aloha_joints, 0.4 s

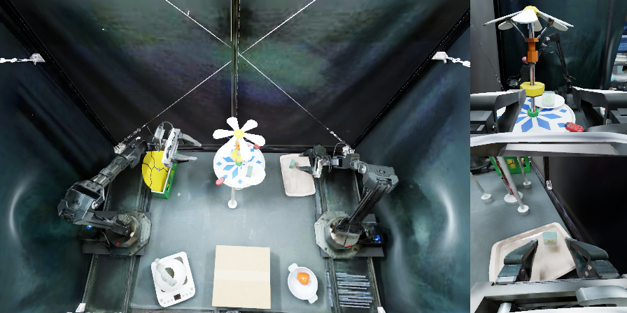R joints -98 17 43 82 62 -145, 341 -324 62, 23 85 -47, 96 -27 -1, 58. L joints 68 -7 28 -99 79 112, 244 139 353, -18 -98 8, -98 18 1, 54. Camera -204 -2 1250, 43 0 -90, 1 -100 1
[1.186, -0.116, 0.488, -1.732, 1.385, 1.957, 0.81, -1.712, 0.295, 0.746, 1.429, 1.090, -2.530, 0.86]

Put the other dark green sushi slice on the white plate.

[1.186, -0.116, 0.488, -1.732, 1.385, 1.957, 0.82, -1.686, 0.327, 0.743, 1.460, 1.081, -2.558, 0.87]
